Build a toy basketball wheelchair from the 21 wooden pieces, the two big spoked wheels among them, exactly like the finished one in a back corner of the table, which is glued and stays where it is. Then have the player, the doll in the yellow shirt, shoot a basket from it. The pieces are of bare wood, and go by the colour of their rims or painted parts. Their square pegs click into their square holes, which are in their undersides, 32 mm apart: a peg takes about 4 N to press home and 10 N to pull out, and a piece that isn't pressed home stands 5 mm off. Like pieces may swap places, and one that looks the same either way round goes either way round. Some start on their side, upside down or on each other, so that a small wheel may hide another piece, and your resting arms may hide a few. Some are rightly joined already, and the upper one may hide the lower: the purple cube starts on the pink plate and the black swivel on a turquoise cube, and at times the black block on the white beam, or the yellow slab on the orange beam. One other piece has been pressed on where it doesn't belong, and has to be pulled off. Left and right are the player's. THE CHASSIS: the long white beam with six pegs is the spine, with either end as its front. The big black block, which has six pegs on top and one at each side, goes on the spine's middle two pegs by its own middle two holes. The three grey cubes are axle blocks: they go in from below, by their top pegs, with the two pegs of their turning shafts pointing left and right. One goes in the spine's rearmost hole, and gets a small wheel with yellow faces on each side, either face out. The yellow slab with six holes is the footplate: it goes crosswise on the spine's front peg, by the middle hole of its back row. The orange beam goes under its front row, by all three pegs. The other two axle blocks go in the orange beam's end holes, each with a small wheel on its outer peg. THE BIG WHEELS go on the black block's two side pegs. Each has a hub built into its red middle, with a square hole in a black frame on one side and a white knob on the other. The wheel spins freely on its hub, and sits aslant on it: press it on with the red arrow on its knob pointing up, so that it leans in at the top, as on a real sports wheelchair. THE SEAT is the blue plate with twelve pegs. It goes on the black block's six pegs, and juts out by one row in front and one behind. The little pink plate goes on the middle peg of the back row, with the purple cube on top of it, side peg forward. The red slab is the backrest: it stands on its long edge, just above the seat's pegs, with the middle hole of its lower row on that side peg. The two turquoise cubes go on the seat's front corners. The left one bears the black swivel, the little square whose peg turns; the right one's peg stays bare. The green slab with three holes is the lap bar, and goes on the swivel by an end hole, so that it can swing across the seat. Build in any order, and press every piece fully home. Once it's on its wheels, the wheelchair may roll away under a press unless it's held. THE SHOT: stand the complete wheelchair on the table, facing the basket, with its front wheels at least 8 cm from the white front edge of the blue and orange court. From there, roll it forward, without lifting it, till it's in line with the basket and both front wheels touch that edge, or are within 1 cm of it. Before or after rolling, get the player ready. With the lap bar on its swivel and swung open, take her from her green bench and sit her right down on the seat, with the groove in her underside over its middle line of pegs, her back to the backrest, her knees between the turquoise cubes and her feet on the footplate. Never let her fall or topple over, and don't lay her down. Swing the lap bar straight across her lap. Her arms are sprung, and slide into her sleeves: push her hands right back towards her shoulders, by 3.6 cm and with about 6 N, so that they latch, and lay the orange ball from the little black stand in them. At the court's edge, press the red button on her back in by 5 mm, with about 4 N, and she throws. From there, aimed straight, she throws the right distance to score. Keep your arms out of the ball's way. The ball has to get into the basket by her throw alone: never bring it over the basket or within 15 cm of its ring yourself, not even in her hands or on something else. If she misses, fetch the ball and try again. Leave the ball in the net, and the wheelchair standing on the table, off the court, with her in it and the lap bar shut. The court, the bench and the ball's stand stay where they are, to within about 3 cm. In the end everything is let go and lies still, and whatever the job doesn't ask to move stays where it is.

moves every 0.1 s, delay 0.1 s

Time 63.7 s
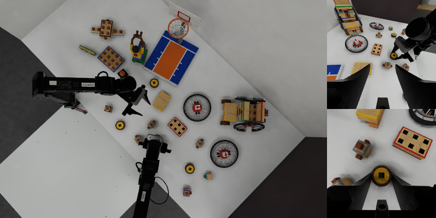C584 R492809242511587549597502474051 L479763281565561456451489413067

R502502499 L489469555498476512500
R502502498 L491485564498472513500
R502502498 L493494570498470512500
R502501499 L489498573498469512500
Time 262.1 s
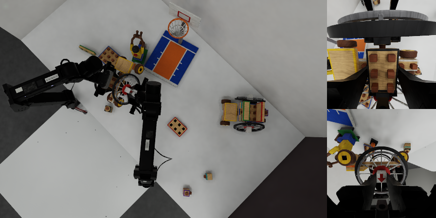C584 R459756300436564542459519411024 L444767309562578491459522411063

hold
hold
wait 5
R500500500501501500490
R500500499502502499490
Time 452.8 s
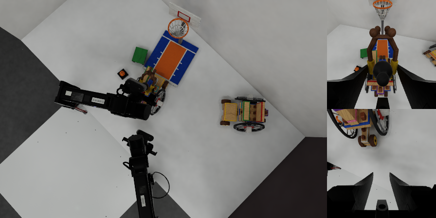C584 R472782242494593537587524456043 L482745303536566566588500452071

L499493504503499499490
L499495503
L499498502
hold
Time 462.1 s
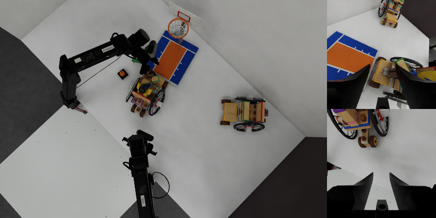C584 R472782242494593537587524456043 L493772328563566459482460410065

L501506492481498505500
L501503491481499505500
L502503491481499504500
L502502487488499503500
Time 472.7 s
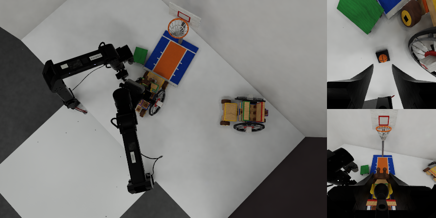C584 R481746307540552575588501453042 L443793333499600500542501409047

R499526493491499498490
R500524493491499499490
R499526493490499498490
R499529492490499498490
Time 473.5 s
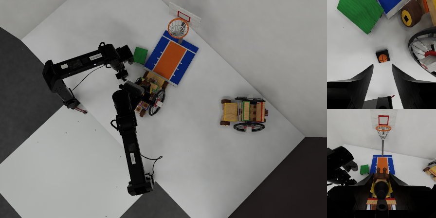C584 R481747307541551576588501452042 L443793333499600500542501409047

R500527493489499498490
R500527493489499498490
R500527493489499499490
R500527493489499499490
R500527493488499498490
R500517495492499499490
R501507497496499500490
R501502498497499500490
R500497499499500501490
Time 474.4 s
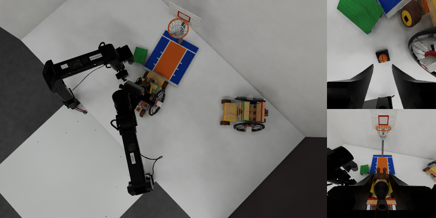C584 R481746307541551576588501452042 L443793333499600500542501409047

hold
hold
hold
hold
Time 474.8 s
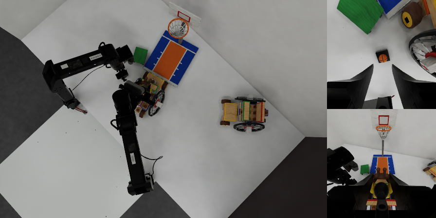C584 R481746306540552576588501453042 L443793333499600500542501409047

hold
hold
hold
hold
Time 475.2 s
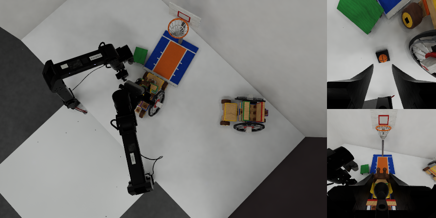C584 R481746306540552575588501452042 L443793333499600500542501409047

hold
L500515499
L500529499
L501529500
L503522501
L503514501
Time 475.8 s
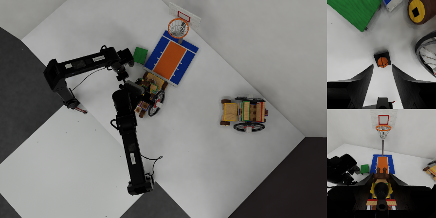C584 R481746306540552575588501452042 L443802332499600500542501409047

L502511501
L501506501
L500503500
hold
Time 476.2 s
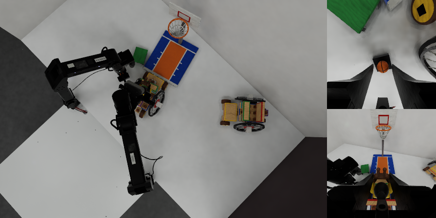C584 R481746306540552575588501452042 L443805333500600500542501409047

hold
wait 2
R500500500500500500517 L500500500500500500460
R501500500500500500517 L500500500500500500460
R501500500500500500514 L500500500500500500468
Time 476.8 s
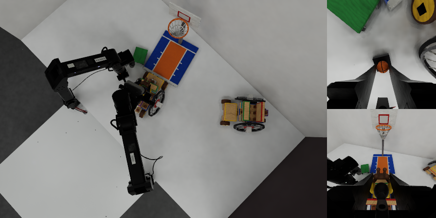C584 R481748306539554574588500453056 L443805332500600500542501409029

R502495501 L500500501500500500472
R501494501 L500500501500500500472
R501494501 L500500500500500500472
R501495500
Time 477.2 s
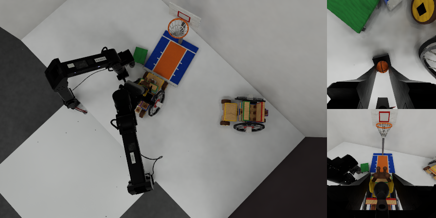C584 R481747306539554575588500453058 L443805332500600500542501409029

R498493494 L501492500
R495490489 L501484500
R490487476498499500500 L511465499499502496490
R487487467495497501500 L519451496498505493490
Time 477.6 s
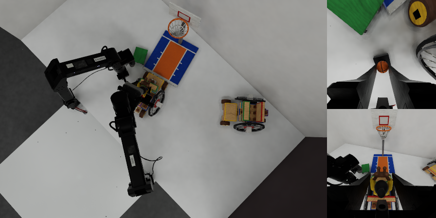C584 R479744303539553575588501453058 L444801333500600501542501409029

R489498452489493503500 L526439491496508488490
R492511441483490505500 L527435485495509487490
R493531442481489506500 L528434480494511485490
R492544448482490506500 L528436477494513483490
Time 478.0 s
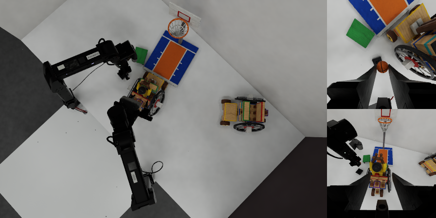C584 R476743285530564571592500461058 L455777331517599498533492406029

R494535468488493504500 L529439473493516481490
R496517484494496503500 L530439469494518479490
R498506495498498501500 L528440465494519478490
R498503497 L525440464495520477490
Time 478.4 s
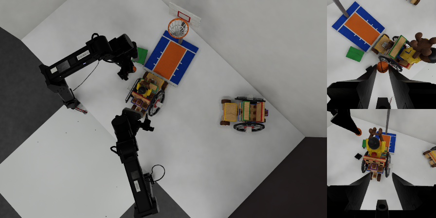C584 R475754274522574564595499468058 L467752322541590487511481402029

R499502498 L530454464495522475490
L537467465496524473490
L532485475497518478490
L522496484499512484490
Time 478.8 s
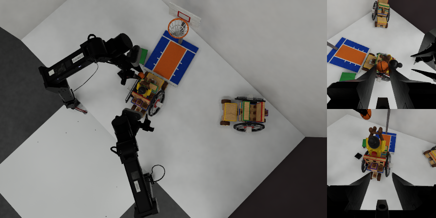C584 R475754273522574564595499468058 L478737310560574469480477405029

L511499493500506492490
L505495496500504495490
L502495497500503497490
L502496497500502497490
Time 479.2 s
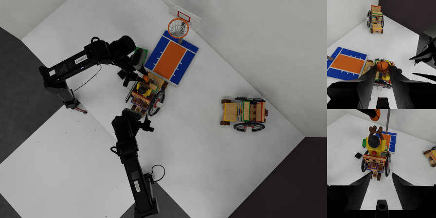C584 R474754273522574563595499469058 L482738308564569465471479407029

L501497497
L501496497
L501497498
L501498498
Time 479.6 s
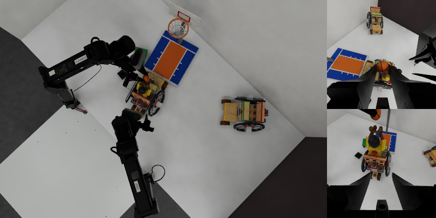C584 R474754273521574563595499469058 L482737307564568464470479407029

L500498499
hold
hold
hold
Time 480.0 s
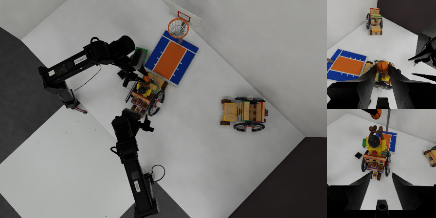C584 R474754273521574563595499469058 L482737307565567464470480407029

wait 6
L501509500
L502516500
L503516500
L503512500
L502505500
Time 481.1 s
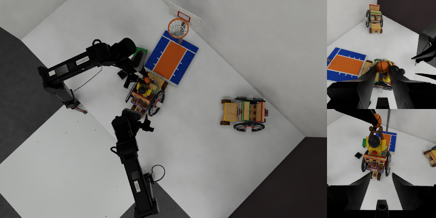C584 R474754273521574563595499469058 L482742307564567464470479407029

hold
hold
hold
hold
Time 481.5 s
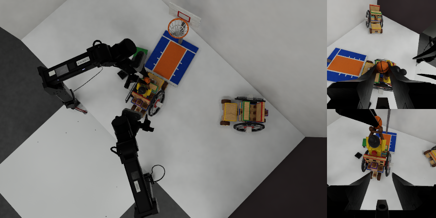C584 R474754273521574563595499469058 L483743307565567464469480407029

L500500500500500501514
L500500500500500501511
L500501500500500501508
L500502501
hold
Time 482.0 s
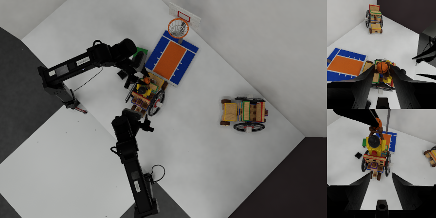C584 R474754273521574563595499469058 L483743307565567464469479407038

hold
R496503512505505498500 L496494503
R492507524511509495500 L492488505
R491510534518514494460 L487481513500498500500
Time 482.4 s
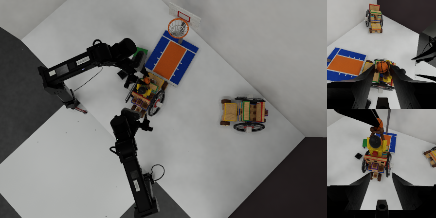C584 R473756275524572565594498467058 L482742308564568464470479407038

R491509537522516495460 L483478519499497500500
R496503527517512497460 L481485538499491500500
R501499515510507499477 L480495554499486501500
R504496506505504500493 L477500565500482501500
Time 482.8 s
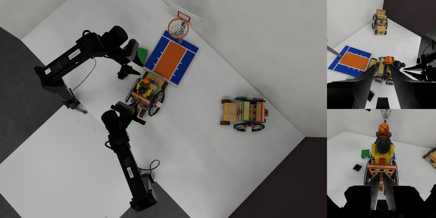C584 R469760286538556573589500454000 L475735323569567473482480404038

R503498503 L475500566500481500500
R502499501 L472500561500482500500
R502499501 L470500556500483500500
R502499501 L480500535500489500500
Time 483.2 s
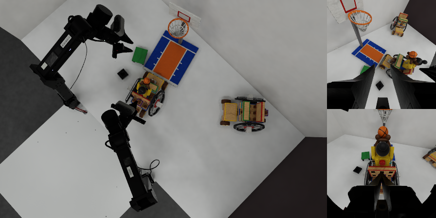C584 R470760287539555574588500453000 L465735345573568489505480402038

L489500517500495500500
L497500504
L499500502
hold
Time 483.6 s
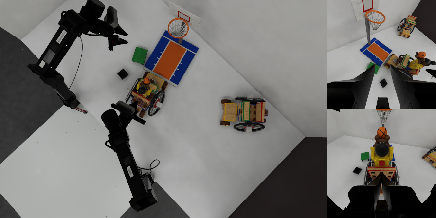C584 R470760287540555574588501452000 L461735352573568495512480403038

hold
R505500509
R510500518
R507499516
R501498510
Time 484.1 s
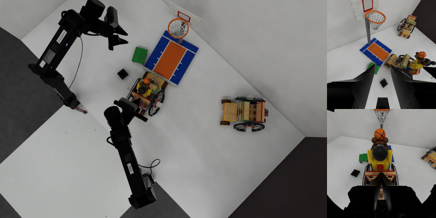C584 R474760291541555573587501450000 L461735352573568495512480403038

R500499507
R501499507
R501499507
R500499507
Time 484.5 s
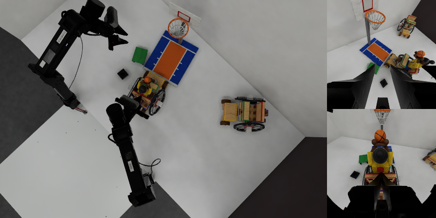C584 R475760294541555573587501451000 L461735352573568495512480403038

R501499508
R501499508
R501499507
R501499507
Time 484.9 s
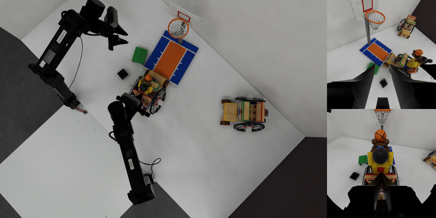C584 R476760296541555573587500451000 L461735352573568495512480403038

R501498508
R501499509
R500498506
R499498504
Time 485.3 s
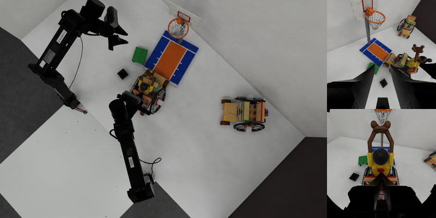C584 R476760297540555573587500451000 L461735352573568495512480403038

R499499504
R499498504
R499498504
R499498503
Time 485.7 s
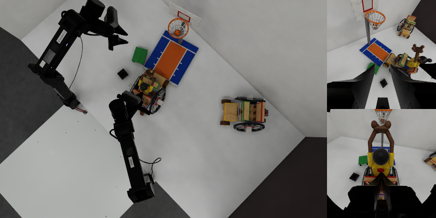C584 R476760297540555573588500452000 L461735352573568495512480403038

R499499503
R500499503
R500499503
R495498495
R490498486
